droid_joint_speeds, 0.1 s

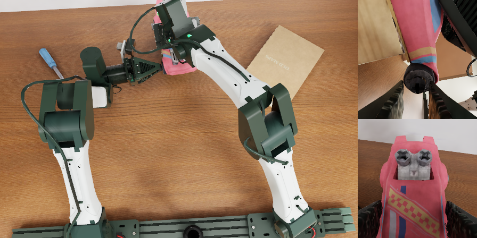R joints 29 134 117 -30 15 16, 557 21 149, 71 9 -70, 13 -99 1, 80. L joints 0 138 70 55 82 -62, 463 84 94, 15 -99 -3, -27 -7 96, 34. Camera 16 28 886, 33 -1 -94, -5 -100 -1

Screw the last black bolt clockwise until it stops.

[0.00, 0.00, 0.00, 0.00, 0.00, 0.00, 0.20, -0.01, 0.01, 0.01, 0.11, 0.00, -0.05, 0.64]
